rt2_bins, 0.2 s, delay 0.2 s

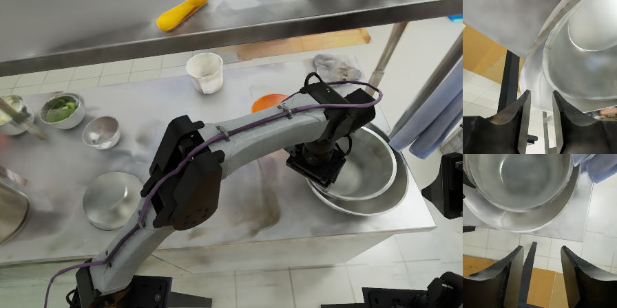R 192 -315 256, 68 18 -71, 26 -97 0, 43. L 251 -149 149, 2 -7 -100, 79 -62 6, 25. Camera -5 -8 708, 51 13 -85, 6 -99 -12

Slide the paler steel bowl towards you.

0 128 128 128 128 128 128 126 133 171 119 139 127 128 125
